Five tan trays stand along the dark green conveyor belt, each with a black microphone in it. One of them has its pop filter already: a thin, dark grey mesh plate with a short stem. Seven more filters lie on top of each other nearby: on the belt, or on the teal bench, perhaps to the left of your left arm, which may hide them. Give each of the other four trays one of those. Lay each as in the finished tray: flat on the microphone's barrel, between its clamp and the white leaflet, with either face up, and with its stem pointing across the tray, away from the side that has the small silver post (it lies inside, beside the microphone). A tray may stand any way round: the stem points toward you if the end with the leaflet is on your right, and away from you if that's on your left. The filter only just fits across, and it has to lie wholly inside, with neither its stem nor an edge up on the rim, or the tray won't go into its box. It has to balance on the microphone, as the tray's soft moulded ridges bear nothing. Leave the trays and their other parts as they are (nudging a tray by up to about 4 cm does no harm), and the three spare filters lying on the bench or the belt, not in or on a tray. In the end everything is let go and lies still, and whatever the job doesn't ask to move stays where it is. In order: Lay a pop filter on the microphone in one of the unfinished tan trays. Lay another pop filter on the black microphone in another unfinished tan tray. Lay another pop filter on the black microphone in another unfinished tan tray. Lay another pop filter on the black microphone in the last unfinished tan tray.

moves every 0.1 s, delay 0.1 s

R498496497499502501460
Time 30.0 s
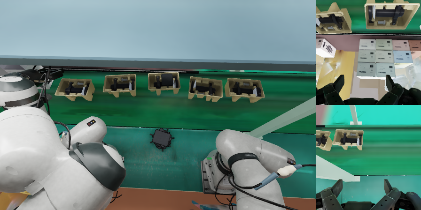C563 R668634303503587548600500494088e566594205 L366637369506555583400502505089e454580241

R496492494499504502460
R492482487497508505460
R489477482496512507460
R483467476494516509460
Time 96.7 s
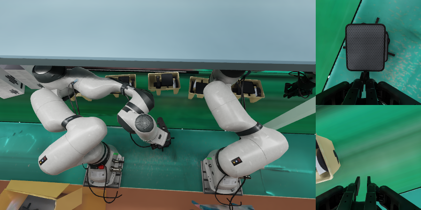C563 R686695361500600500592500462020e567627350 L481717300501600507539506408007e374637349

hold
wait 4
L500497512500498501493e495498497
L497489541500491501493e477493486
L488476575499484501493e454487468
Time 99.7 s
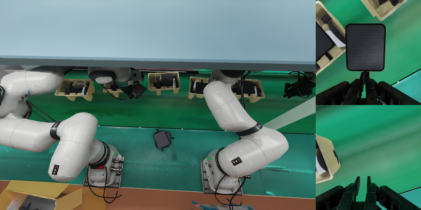C563 R686695361500600500592500462020e567627350 L439697369499600503585503447007e339624304

L438502532499488500493e489492459
L436500529499488499493
L435500522499489499493
L434502518499489499493
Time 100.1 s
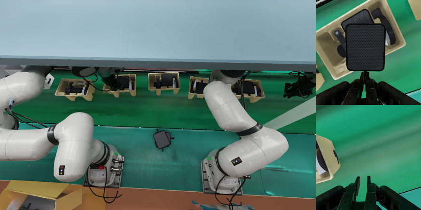C563 R686695361500600500592500462020e567627350 L411697380499600502593502463007e335623288

L432503512499489499493e497499464
L431502510499490499493e499496466
L431501503499490499493
L431501499499489499493
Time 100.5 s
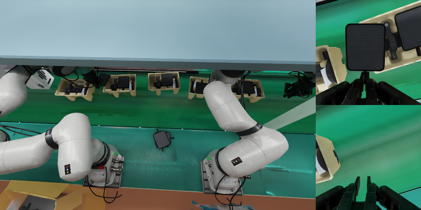C563 R686695361500600500592500462020e567627350 L381698383499600501598501479007e335624273

L434502493499490499493
L436502490499491499493
L448501489499493499493
L458502490500494499493e504497482
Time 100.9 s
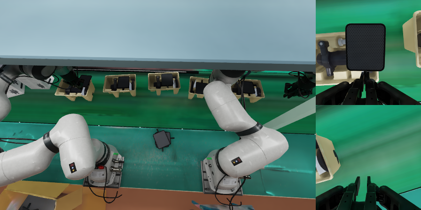C563 R686695361500600500592500462020e567627350 L356698379500600501600500492007e336624262

L475503493500496499493e503496490
L484503495499497500493
L494501498
hold
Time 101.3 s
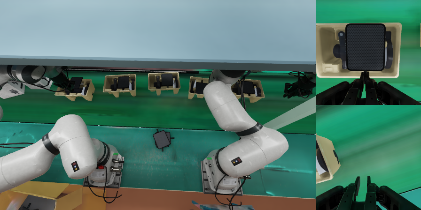C563 R686695361500600500592500462020e567627350 L349698377499600501600501496007e337623258

L502501501
hold
hold
hold
hold
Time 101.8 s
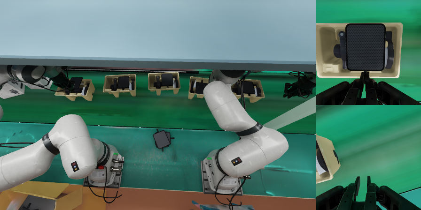C563 R686695361500600500592500462020e567627350 L350698377500600500600500496007e337623259

hold
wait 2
L500507500
L500514500501500500493
L500519501
